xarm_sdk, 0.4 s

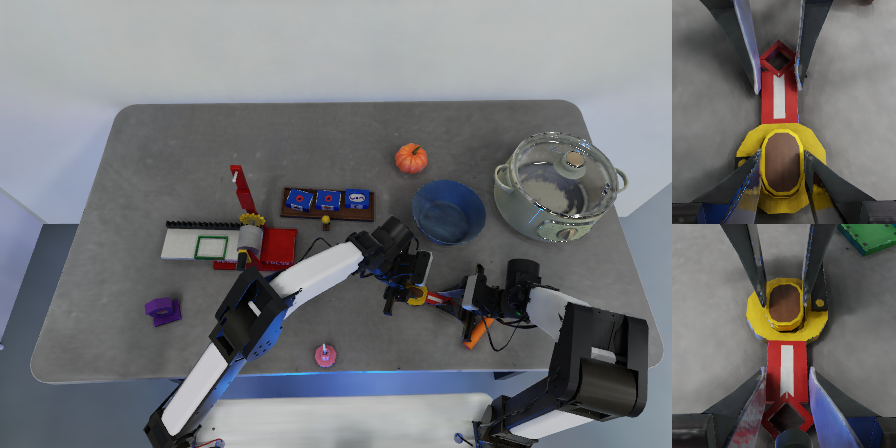R 274 -244 15, 28 70 -66, 93 -36 1, 25. L 295 -182 25, -14 -58 -80, -93 36 -9, 25. Camera -2 3 914, 47 -1 -88, -3 -100 0
right.set_servo_cartesian([274.1, -244.1, 15.3, 179.4, -49.0, 69.4])
right.set_gripper_position(244)
left.set_servo_cartesian([295.2, -181.5, 25.5, -173.6, -36.0, -114.9])
left.set_gripper_position(246)

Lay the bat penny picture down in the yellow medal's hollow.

right.set_servo_cartesian([273.3, -245.5, 13.4, 179.6, -48.3, 69.0])
right.set_gripper_position(0)
left.set_servo_cartesian([296.3, -178.4, 19.3, -174.6, -34.8, -113.9])
left.set_gripper_position(0)
